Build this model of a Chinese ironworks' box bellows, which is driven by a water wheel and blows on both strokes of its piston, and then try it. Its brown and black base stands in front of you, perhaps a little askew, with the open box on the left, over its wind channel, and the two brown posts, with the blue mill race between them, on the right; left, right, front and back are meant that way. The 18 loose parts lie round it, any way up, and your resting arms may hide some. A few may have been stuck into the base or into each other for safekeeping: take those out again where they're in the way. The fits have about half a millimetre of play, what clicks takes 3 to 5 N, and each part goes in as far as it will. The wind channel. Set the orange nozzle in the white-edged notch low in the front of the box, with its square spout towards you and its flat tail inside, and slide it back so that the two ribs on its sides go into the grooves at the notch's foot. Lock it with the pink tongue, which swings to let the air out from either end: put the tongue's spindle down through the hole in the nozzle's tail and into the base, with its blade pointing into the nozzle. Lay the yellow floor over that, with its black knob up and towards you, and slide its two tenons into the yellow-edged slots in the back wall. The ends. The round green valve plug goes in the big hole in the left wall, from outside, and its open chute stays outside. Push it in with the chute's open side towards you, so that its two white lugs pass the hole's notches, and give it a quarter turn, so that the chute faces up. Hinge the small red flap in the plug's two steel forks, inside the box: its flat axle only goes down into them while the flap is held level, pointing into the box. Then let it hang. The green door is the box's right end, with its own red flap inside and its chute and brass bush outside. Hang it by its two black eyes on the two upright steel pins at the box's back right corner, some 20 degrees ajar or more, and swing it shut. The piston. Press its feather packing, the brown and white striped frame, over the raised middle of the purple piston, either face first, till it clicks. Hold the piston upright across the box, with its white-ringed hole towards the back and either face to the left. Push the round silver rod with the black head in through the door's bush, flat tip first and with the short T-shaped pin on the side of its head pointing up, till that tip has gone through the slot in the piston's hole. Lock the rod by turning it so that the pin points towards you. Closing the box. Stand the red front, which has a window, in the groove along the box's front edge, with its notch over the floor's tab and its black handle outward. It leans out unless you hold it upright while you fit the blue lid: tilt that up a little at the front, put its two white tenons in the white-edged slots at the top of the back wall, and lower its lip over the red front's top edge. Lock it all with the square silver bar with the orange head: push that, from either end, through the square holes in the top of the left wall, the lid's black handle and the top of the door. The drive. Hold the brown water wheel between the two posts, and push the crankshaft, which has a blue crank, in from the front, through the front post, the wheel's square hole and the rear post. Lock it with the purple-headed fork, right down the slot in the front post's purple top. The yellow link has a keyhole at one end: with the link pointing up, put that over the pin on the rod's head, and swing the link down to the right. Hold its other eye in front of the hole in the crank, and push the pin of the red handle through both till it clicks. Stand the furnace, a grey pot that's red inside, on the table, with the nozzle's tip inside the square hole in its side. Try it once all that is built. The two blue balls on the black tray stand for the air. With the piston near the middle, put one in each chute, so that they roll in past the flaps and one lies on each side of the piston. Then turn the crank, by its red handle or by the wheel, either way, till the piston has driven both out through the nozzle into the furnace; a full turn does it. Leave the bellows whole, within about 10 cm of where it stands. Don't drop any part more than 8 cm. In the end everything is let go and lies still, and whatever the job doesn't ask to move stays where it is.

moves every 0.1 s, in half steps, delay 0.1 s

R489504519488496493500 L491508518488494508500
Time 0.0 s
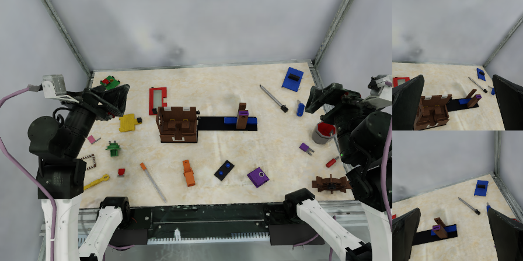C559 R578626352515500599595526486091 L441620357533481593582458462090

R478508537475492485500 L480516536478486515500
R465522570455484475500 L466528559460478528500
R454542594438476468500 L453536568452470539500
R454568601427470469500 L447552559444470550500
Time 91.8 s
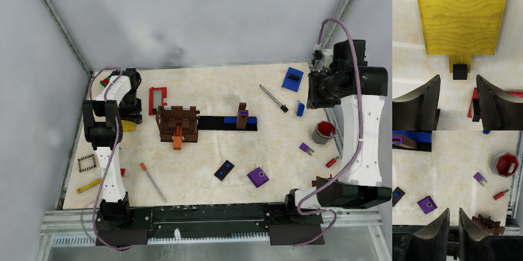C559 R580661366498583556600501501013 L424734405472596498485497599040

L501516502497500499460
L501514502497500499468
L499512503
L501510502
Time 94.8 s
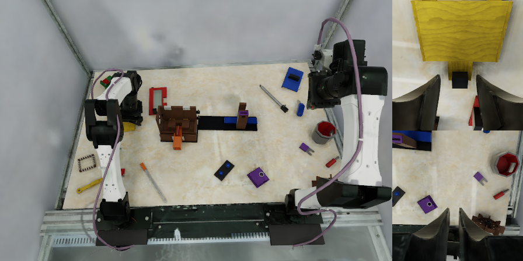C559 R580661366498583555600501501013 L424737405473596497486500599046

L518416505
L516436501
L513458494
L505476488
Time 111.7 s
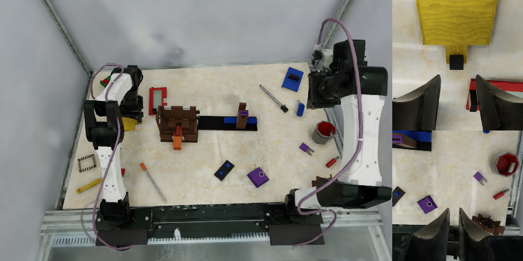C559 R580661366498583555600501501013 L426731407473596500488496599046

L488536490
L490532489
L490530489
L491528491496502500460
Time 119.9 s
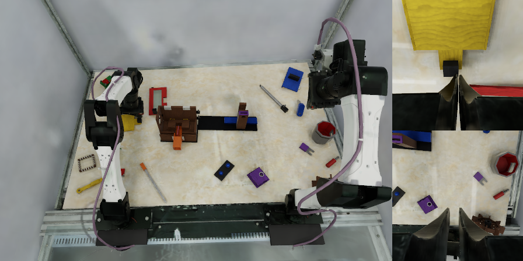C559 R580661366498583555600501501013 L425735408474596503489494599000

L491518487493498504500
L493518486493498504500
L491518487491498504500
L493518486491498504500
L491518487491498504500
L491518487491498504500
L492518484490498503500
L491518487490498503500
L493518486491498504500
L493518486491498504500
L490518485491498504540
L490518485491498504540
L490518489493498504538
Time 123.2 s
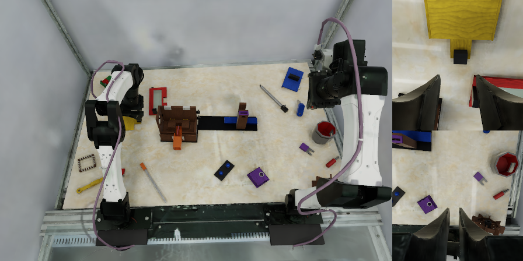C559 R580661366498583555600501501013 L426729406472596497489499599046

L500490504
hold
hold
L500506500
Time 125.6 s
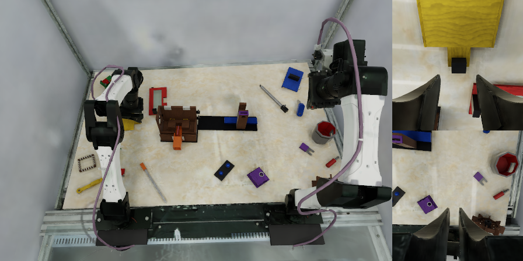C559 R580661366498583555600501501013 L425734407472596500490497599046

L488528497
L488528495
L488526495
L489526492494502501500
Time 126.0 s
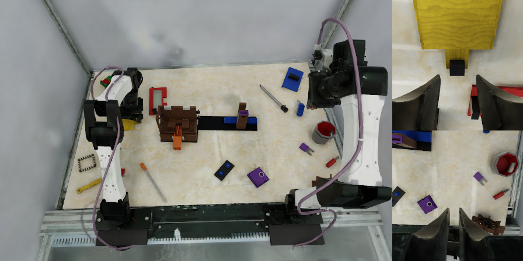C559 R580661366498583555600501501013 L425734407472596501490496599046

L490524494494502501500
L490524494494502501500
L490524494494502501500
L490524494
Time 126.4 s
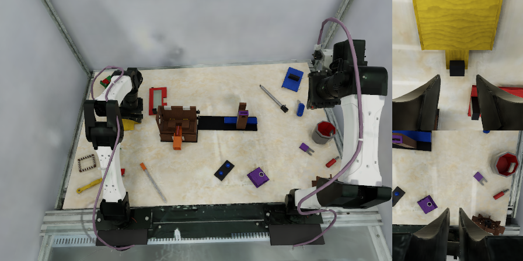C559 R580661366498583555600501501013 L424735407472596501490496599046

L494522492
L497516495
L499506498
L501500502
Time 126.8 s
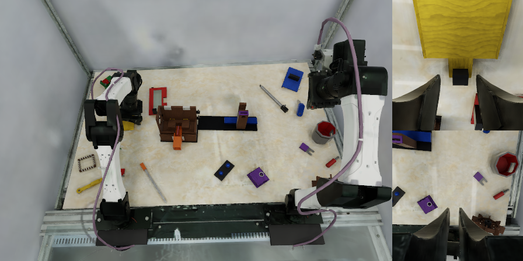C559 R580661366498583555600501501013 L424738406472596498491499600046

hold
hold
L499498503502500499484
L497498504502500499484
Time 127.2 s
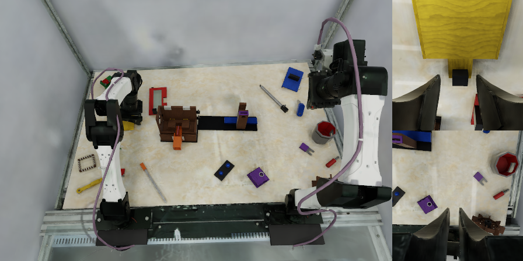C559 R580661366498583555600501501013 L424738406472596499491499600042

L497498504500500500488
hold
L499498503500500500493
L500498504502500499493
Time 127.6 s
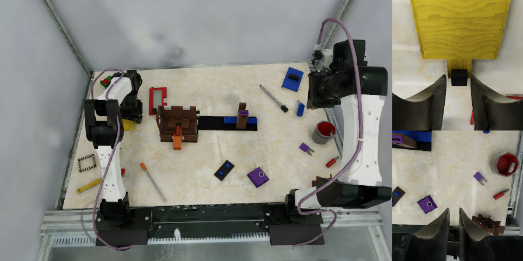C559 R580661366498583555600501501013 L423738406472596499491499600027

L500498504502500499495
L500498504
L499498503
L499498503
L501498502500500500493
L501498502500500500493
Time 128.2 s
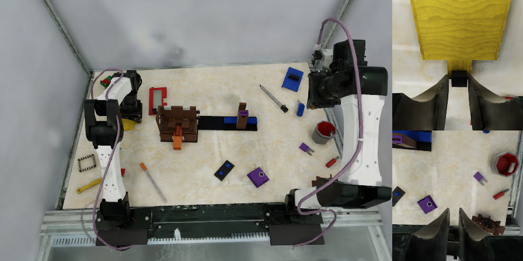C559 R580661366498583555600501501013 L423738406472596499491499600022

L502498504500500500495
L502498504
L502498504
hold
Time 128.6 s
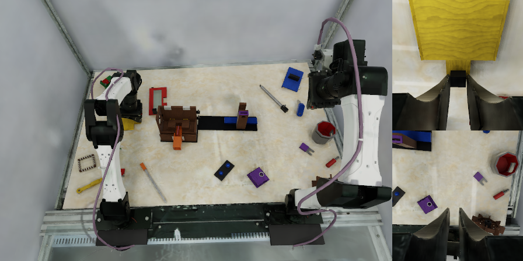C559 R580661366498583555600501501013 L423738407472596499491498600021

L502498499500500500507
hold
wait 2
L501498497500500500490
hold
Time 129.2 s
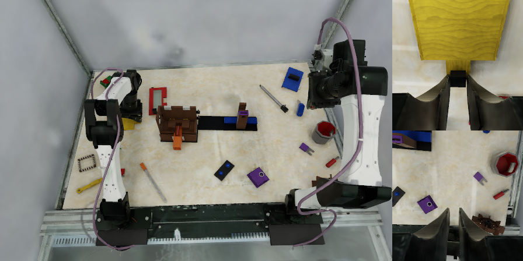C559 R580661366498583555600501501013 L423738407472596499491498600020

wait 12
L501480497
L499462498
L506442517509508505490
L513422540520516510490
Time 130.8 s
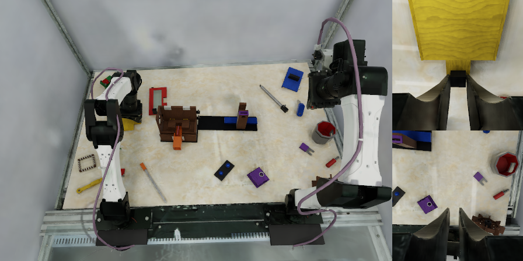C559 R580661366499583555600501501013 L423737405472596497491501600020

L526388576540528518490
L535360599555538526490
L542336613565540528490
L538320619572538529490
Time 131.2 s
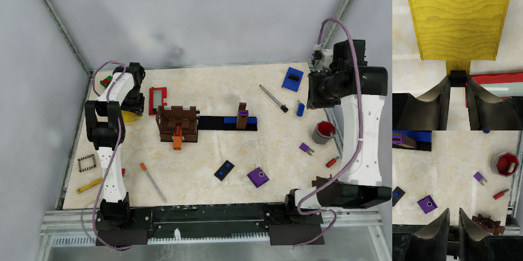C559 R580661366499583555600501501013 L429724414467593516506485599020

L529310615573530527490
L525306606574526524490
L525298592572520520490
L526288581573518518490
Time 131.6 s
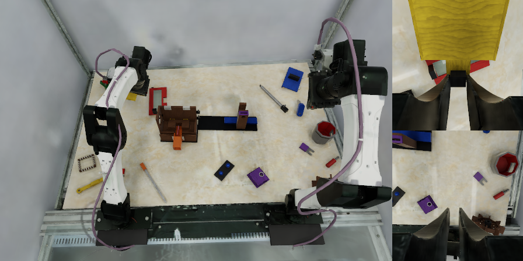C559 R580661366499583555600501501013 L434703426463581546523459588020

L524278568574514515490
L524270557574512510490
L518264542575510508490
L516260532576510505490
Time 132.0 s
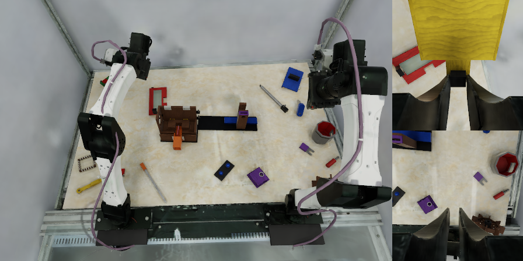C559 R580661366499583555600501501013 L438678432465563569531439573020

L512260516573508504490
L512258507574508502490
L512256492573510500490
L510258480572510498490
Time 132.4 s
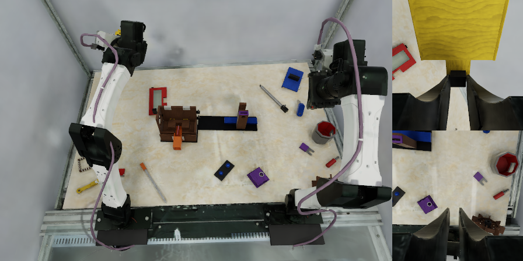C559 R580661366499583555600501501013 L440653432468543584535423553020

L507258463570510497490
L508256454571512494490
L510264439569514495490
L510270429567518496490
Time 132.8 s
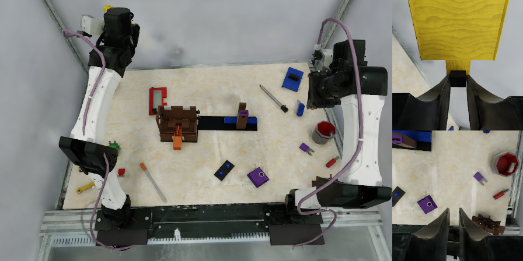C559 R580661366499583555600501501013 L439626427471522593536412532020

L514278415565522497490
L516280405566524499490
L518290391565528501490
L522296380563530502490
